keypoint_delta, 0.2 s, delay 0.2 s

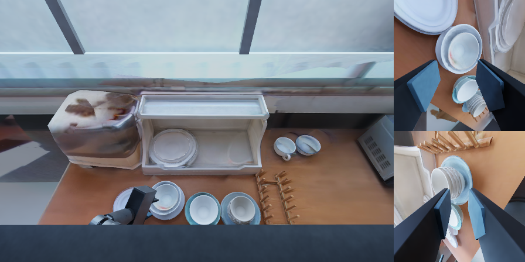R 204 727 95, -7 75 66, 7 66 -75, 22. L -164 712 205, 19 89 42, 38 -46 80, 47. Base. Camera 872, 1 79 62, 100 -1 0

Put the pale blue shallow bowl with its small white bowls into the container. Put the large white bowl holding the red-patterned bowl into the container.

R500528500501503497500497503 L500528500498502497502498504 B500500500
